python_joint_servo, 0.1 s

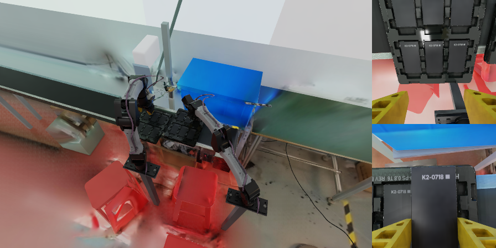R joints 50 159 159 -68 23 48, 433 102 66, 51 0 -86, -4 -100 -3, 44. L joints 17 97 88 -82 0 19, 285 396 170, -1 0 -100, -3 -100 0, 57. Camera -375 -95 1023, 59 20 -78, 32 -95 0
right.servo_j([0.870, 2.777, 2.770, -1.193, 0.400, 0.840])
right.gripper.move(0.044)
left.servo_j([0.294, 1.685, 1.533, -1.430, -0.005, 0.325])
left.gripper.move(0.057)

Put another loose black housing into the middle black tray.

right.servo_j([0.866, 2.889, 2.859, -1.229, 0.378, 0.851])
right.gripper.move(0.000)
left.gripper.move(0.058)
